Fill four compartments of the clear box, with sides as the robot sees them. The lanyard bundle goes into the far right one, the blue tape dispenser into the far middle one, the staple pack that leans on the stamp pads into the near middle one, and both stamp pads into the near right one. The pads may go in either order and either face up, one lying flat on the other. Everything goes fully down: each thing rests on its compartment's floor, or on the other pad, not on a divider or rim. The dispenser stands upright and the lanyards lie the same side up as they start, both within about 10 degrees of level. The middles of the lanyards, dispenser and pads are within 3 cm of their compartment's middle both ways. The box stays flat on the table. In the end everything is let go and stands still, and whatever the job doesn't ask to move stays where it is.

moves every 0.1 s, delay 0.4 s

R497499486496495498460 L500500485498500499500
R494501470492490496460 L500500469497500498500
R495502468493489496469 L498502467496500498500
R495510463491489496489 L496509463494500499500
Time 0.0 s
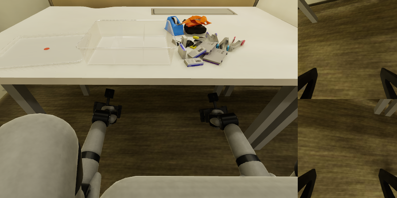C545 R586659384512566574598480502089e576605266 L446653388487563577598522499089e456605267

R493509459489488496500 L499504462495500499500
R493504467491490496500 L499501467497500499500e501507471
R496503467492490496500 L498504466496500498500e502506471
R493504463490488496500 L499504462495501498500
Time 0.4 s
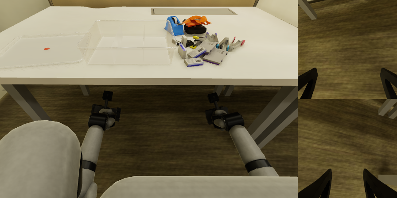C545 R584655377507570571596476514044e582604261 L446652379488565575598520498089e454607260

R494506465491489496500 L501503467496501498500
R494505465491489496500 L501505466495501498500
R493504461490488496500 L501503463495501497500
R493505465491490496500 L500502467496501498500
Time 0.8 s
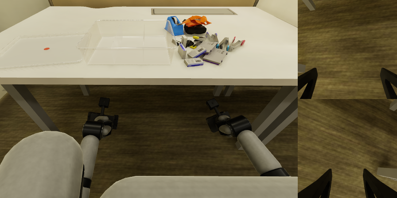C545 R581655363500578562591474533044e592601253 L445651365490569572598517498089e454609248

R495505465491490496500 L501505465495500498500
R493504462490488496500 L502504462495500497500
R495503466491489496500 L501502467496501498500
R495505465491489496500 L501504465495501498500
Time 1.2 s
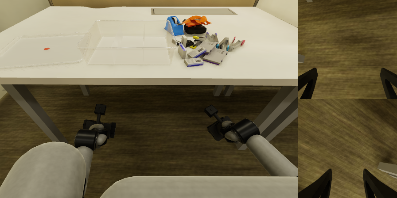C545 R579654351497584553583473548044e601595248 L445651352492572569599515497089e453609237

R493504461490488496500 L502502463495501497500
R494504464491490496500 L501502467496501498500
R495504464491490496500e519473504 L503504466495501497500
R494503462490488496500e520468507 L503502462495501497500
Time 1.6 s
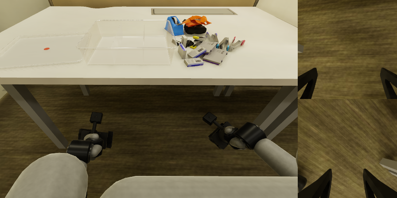C545 R576654340494590544574475562044e608588246 L445651340494576565599511496089e453608227

R497501468491489496500 L498501467496501500500
R500496474493489495500 L499502467495502501500
R497497467492488495500 L501501464496501499500
R495500468492490496500 L501503466495502500500
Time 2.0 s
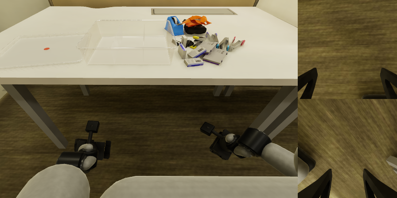C545 R571656323491595529562483576044e614579246 L445650327498579561600505497089e447601218

R496494470492490496500e502463510 L504501468492500498500
R500492485496493497500e499466511 L502495482496500498500
R503491498500497498500 L501492491501501499500
R503489493499494496500 L503494484496499497500e560496483
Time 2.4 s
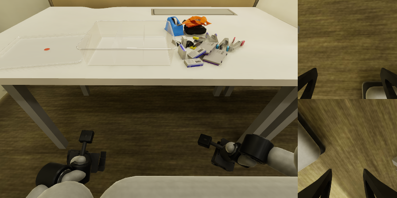C545 R570655314493598520551487585044e618571248 L443651316498581558600506496089e432589212

R493491486497494499500 L502493485496498497500e562494488
R494494490497497501500 L501493493
R501495502e492480504 L504494497502499498500
R499497500e490480503 L502496496504501500500e493463500
